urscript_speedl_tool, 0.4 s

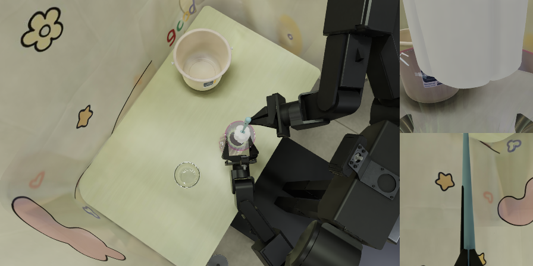R 130 725 172, -83 55 -5, 6 0 -100, 1. L 134 991 175, -7 0 100, 100 1 7, 74. Camera 1167, 0 98 19, 100 0 0

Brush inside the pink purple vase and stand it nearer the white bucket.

speedl(in_tool([0.091, -0.004, 0.058, 0.07, 0.02, 0.02]), a=5) # right
rq_move(255) # right
speedl(in_tool([0.000, -0.002, -0.001, 0.00, 0.00, 0.00]), a=5) # left
rq_move(169) # left
